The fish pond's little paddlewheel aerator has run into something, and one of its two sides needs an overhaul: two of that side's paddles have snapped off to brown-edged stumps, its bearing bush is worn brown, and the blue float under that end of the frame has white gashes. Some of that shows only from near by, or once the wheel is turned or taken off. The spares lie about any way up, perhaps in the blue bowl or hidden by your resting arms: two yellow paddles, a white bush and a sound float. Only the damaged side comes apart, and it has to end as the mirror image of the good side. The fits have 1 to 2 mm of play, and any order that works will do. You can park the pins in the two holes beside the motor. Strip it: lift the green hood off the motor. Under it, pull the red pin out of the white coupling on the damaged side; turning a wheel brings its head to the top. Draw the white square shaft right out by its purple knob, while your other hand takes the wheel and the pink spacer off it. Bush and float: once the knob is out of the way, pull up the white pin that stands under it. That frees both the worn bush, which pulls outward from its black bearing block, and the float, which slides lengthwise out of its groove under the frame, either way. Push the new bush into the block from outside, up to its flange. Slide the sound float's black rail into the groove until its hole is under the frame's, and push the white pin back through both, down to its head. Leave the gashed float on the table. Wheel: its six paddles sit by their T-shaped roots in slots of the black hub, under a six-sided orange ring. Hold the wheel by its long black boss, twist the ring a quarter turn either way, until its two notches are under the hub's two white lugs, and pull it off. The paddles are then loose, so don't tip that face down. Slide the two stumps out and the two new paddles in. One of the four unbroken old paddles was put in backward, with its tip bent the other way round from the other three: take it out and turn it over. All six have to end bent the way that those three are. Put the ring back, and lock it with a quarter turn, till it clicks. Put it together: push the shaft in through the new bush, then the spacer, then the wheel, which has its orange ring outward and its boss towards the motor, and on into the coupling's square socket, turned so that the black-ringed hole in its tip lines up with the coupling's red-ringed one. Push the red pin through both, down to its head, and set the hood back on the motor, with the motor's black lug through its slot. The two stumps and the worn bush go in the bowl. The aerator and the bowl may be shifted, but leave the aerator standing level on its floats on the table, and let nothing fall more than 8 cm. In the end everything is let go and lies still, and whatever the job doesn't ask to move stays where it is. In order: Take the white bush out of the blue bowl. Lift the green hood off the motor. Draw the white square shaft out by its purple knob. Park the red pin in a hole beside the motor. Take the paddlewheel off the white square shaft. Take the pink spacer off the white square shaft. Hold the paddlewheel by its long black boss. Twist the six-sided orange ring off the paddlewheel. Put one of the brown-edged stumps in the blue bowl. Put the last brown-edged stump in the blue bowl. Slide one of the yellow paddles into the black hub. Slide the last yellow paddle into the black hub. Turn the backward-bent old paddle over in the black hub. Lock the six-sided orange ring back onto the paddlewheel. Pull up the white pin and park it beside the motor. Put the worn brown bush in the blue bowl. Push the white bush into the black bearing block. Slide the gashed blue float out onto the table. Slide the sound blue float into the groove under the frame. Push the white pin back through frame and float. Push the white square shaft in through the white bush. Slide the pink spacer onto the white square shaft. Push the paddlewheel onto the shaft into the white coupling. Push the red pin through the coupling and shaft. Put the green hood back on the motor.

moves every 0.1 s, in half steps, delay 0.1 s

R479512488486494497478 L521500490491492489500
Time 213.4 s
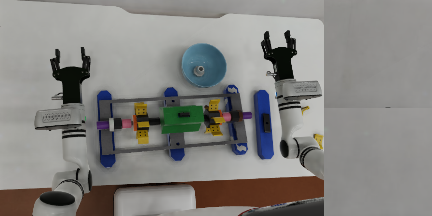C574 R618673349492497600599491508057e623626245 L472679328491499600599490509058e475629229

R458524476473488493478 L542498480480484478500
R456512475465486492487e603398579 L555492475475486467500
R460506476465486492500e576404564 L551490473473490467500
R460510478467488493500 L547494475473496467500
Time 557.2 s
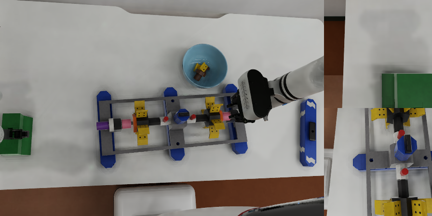C574 R582676290482598498488500599024e641576269 L431712277499599514600501503057e436588231

R552488503e537496476
R552494501 L500500500498500500460
R562494500 L500500500498500500460
R576494502 L502500502500500500460
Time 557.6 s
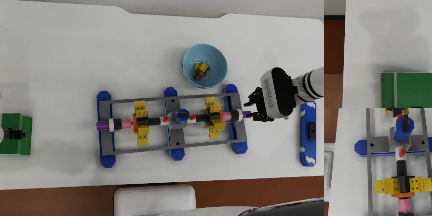C574 R593674290482598498488500599024e649574263 L431712276499599513600501503046e436588231

R554496500 L502500500500500500460
R544498500 L500500500500502500460
R540498502
R542500502
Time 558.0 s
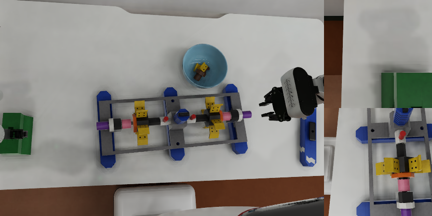C574 R603673290482598498488500599024e655572259 L431712277499599513600501502046e436588232

R534498501
R528500499
R522500500
R520500500
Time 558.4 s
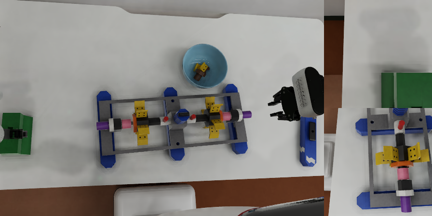C574 R608673291482598498489500599024e657571256 L431712277499599513600501502046e436588232

R518498500
R520500498
R520500500
R514500499
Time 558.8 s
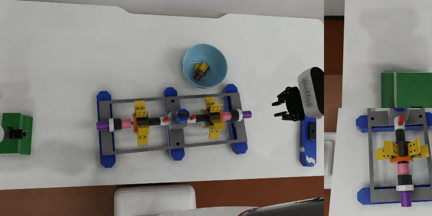C574 R611673291482598498489500599024e658571255 L431712277499599513600501502046e436588232

R508500501
R504500500
R504500498
hold
